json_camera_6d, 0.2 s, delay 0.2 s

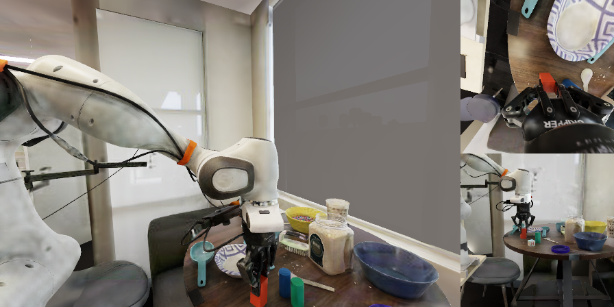R 69 311 434, 2 100 7, 67 -6 74, 29. Camera 400, -2 -100 -7
{"arm": {"position": [0.069, 0.311, 0.434], "rotation": [-0.744, -0.028, 0.668, 0.668, -0.065, 0.741], "gripper": 0.029}}

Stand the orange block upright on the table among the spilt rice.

{"arm": {"position": [0.068, 0.327, 0.433], "rotation": [-0.748, -0.026, 0.664, 0.664, -0.068, 0.745], "gripper": 0.000}}
